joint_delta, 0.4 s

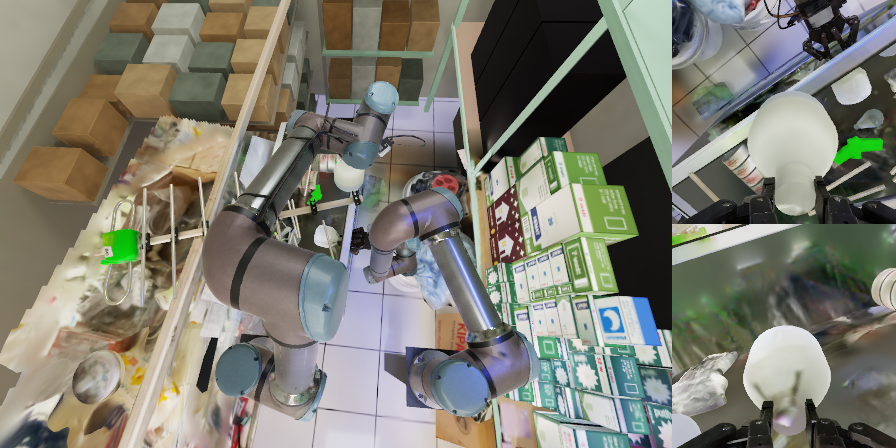R joints -65 -172 -104 57 143 166, 480 48 61, 8 92 -38, 93 -21 -29, 28. L joints -105 -116 -81 -66 106 -63, 650 25 434, 18 25 -95, -76 65 3, 34. Camera 72 1 1226, 38 6 -92, 7 -100 -4

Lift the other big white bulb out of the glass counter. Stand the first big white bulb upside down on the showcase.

R495517484481495503472 L505509497498502497466
